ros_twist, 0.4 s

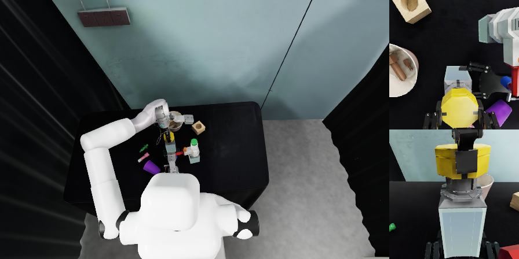R 475 82 40, 97 14 -20, 14 -99 1, 56. L 492 83 166, 1 -6 -100, -99 -17 0, 56. Camera -96 -48 1296, 49 -1 -87, -1 -100 1

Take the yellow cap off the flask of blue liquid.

right_twist: {linear: {x: 0.000, y: 0.000, z: 0.000}, angular: {x: 0.00, y: 0.00, z: 0.00}}
right_gripper: {position: 0.072}
left_twist: {linear: {x: 0.028, y: 0.025, z: 0.036}, angular: {x: 0.00, y: 0.01, z: 0.04}}
left_gripper: {position: 0.015}
